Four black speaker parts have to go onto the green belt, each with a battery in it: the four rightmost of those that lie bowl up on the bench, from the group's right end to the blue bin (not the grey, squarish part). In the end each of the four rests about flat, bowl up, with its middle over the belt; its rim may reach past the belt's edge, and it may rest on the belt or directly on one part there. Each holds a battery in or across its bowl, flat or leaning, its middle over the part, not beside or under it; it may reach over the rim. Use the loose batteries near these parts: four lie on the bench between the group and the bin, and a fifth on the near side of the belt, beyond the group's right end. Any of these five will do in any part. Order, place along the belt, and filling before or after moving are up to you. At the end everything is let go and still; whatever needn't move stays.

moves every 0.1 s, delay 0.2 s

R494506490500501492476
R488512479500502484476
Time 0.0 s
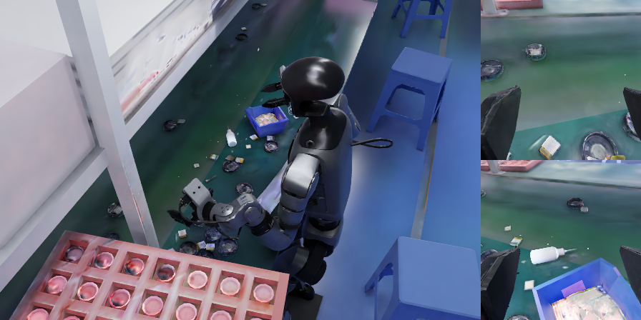C544 R516723552405530497498504600080e584727520 L458727444423530557558494581080e524739423

R484515471501502478487
R484516468500502477500
R486519468500502476500
R488522468500503475500
R489525462499500474500
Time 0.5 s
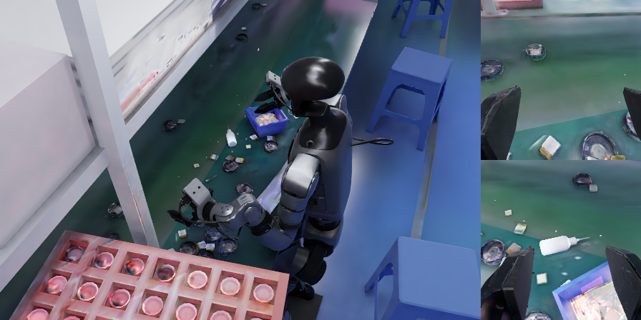C544 R509727544414551502504502600057e578724527 L458727444423530557558494581080e524739423

R485523459498500475500
R479523463496503481500e485425538
R476529472493510487500e473455521
R469529475492512494500
R481520487497508495500
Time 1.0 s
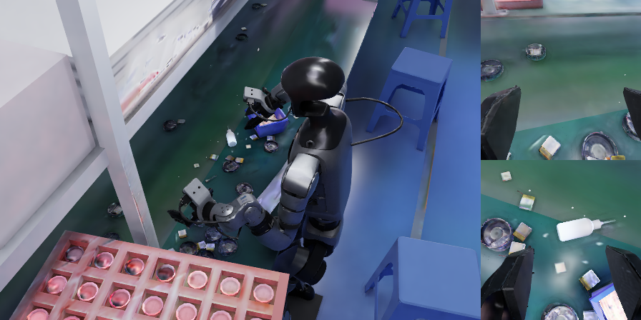C544 R501734532434575507504494600057e570704543 L458727444423530557558494581080e524739423

R482520491499507495500
R476518493500508497500
R467516489500508500500
R477513497502507500500
R479509500503507501500
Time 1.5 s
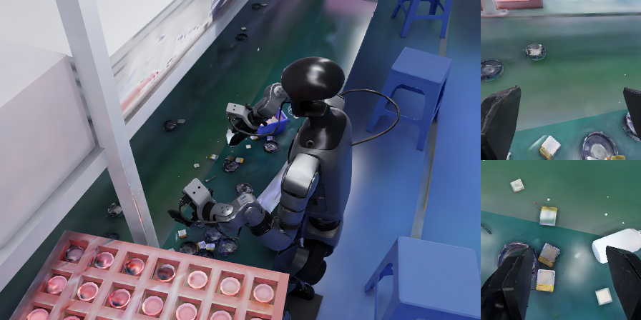C544 R490745523439579508514501599057e556709542 L458727444423530557558494581080e524739423

R479506499502506501500e482515486
R478504497501505502500e482515485
R482502500502504502500
R484498502502504503500
R486498500502503503500
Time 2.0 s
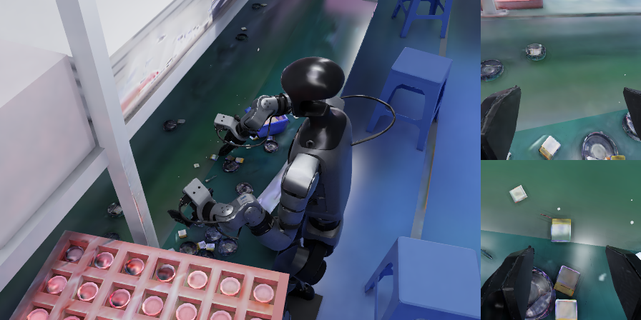C544 R483752520442581513522500598057e547717536 L458727444423530557558494581080e524739423

R487498499501502502500
R487497499501502503500
R487497499501502503500e492507490
R487497498500501503500e492508489
R490495500
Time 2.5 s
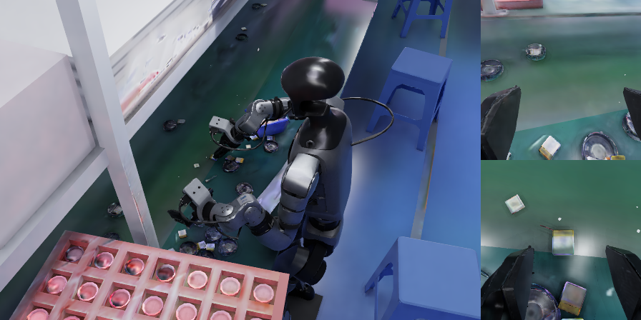C544 R479754519443580516525499597057e544719533 L458727444423530557558494581080e524739423

R493495503
R495494500
R495494500
R495494499
R495494499
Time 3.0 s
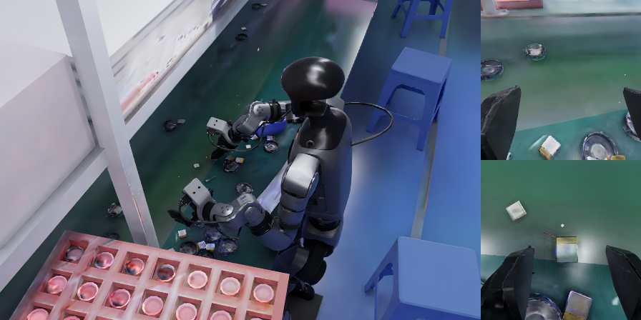C544 R477754519442580517526499596057e542721531 L458727444423530557558494581080e524739423

R496494500
R497495500
R498497499
R499498499
hold
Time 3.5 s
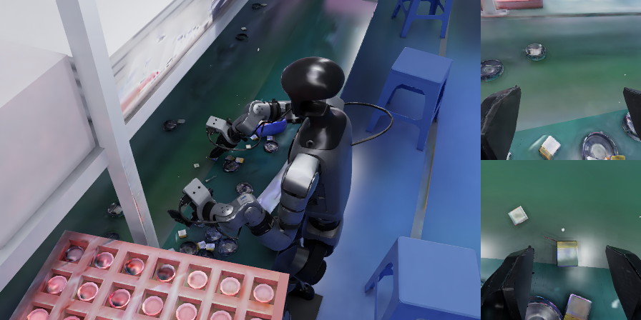C544 R476753519441579517526499596057e542720531 L458727444423530557558494581080e524739423

hold
hold
R501508500500499500481
R502517500501498500481
R502520501501499500490
R502520501
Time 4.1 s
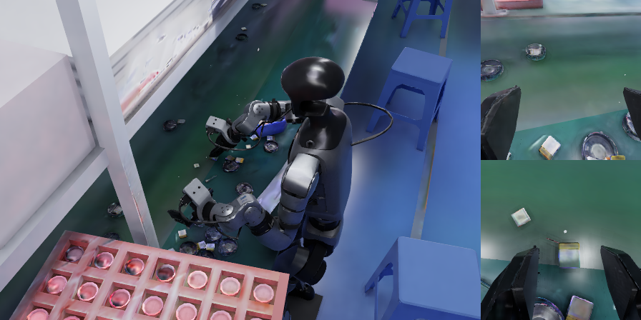C544 R476754519440579516525500597044e542721531 L458727444423530557558494581080e524739423

R501516501
R502516501
R502511502500501499462
R502508501500501499462
R502505501500500499477
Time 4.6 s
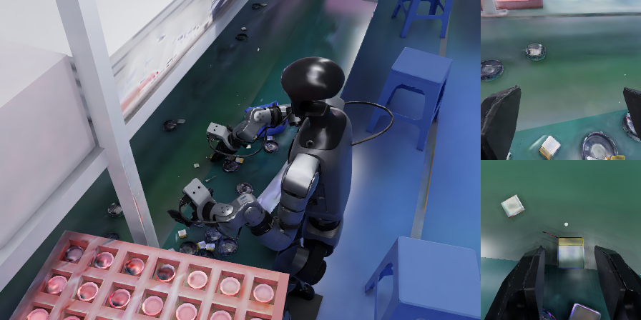C544 R476760519440578516524499597031e544722530 L458727444423530557558494581080e524739423

R502504501500500499481
R504489499500497499481
R506474498500494499481
R509473493500486499490
R511481489499482499490
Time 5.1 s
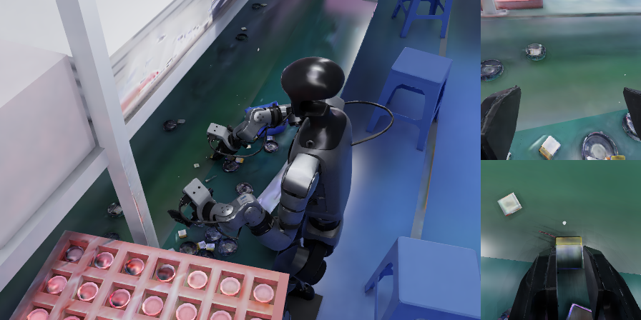C544 R477759519440578515523498597020e544722530 L458727444423530557558494581080e524739423

R513492488499479499490e509493510
R512496487499479500490e509494508
R512498490500479500490
R513500494501480500490
R513501491500479499490
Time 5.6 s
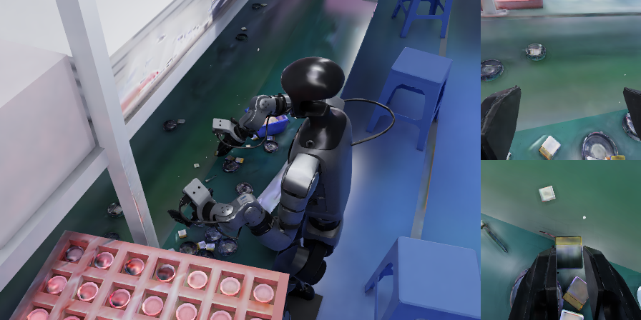C544 R480752515438579498496500600020e546717536 L458727444423530557558494581080e524739423

R514502491500479499490
R514502491500480499490
R513501491500480500490
R511501492500481500490
R509501494500484501490
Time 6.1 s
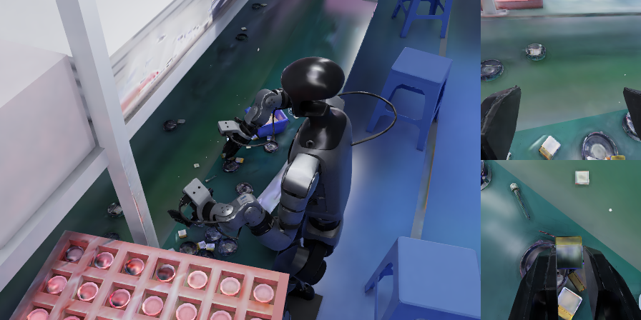C544 R486752511443579478465500594020e550712540 L458727444423530557558494581080e524739423

R507500495500486501490
R506499495500488501490
R507500496500488500490
R506499496500488501490
R505500498501491501490
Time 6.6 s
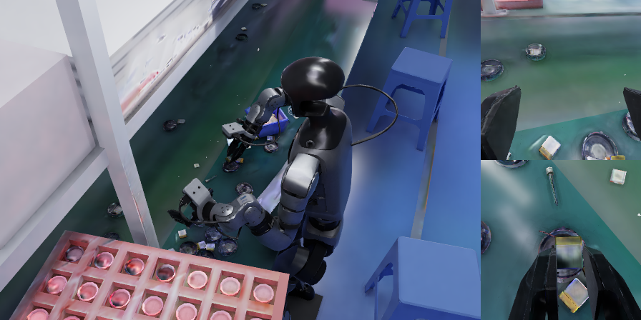C544 R489752508449579465444501583020e552708542 L458727444423530557558494581080e524739423

R502500499501495501490
hold
R499499503
R499499503
R499499503
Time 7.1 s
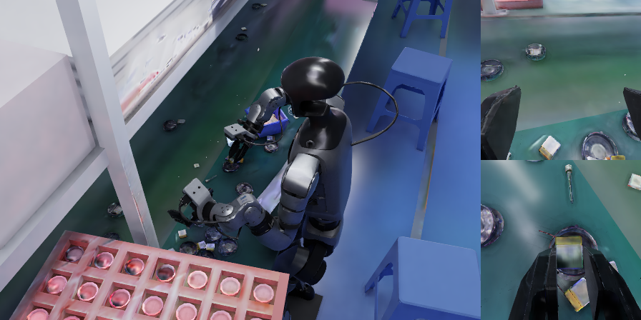C544 R491752506453579460436500577020e553707543 L458727444423530557558494581080e524739423

R499500502
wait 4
R498504500500495500490
R497507499500490500490
R496514499500487500490
R496519497500486500490
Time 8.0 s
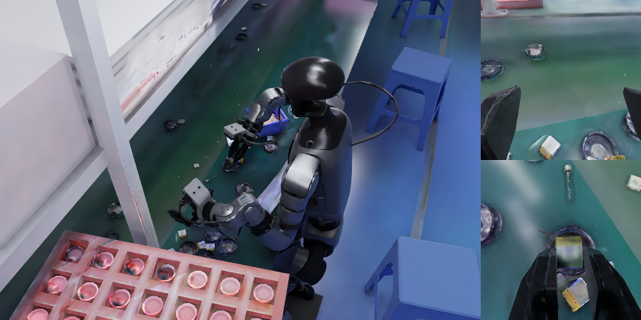C544 R490752507453578459433500575020e552706543 L458727444423530557558494581080e524739423

R498517498500491500490
R499512500501496500490
R500506499500498500514
R501503498
R501495498
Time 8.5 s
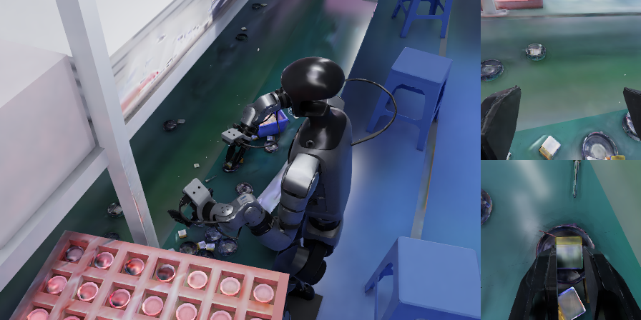C544 R489758507459578453424499565020e550708542 L458727444423530557558494581080e524739423

R501489499500500499493
R501488499
R501491497
R501496497499500500540
R500498498499500500540
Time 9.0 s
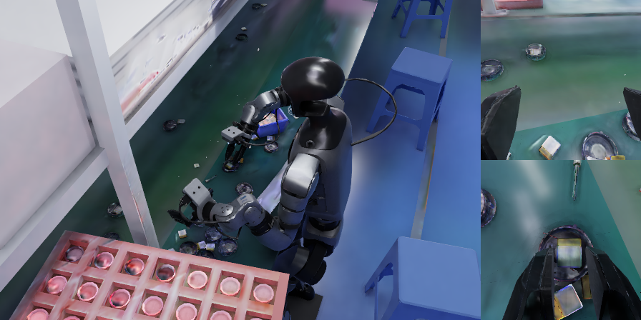C544 R489756507460579453423499564024e550707542 L458727444423530557558494581080e524739423

R500507498499500500531
R500515498499500500512
R500517499
R501515499
R501508499500500499460
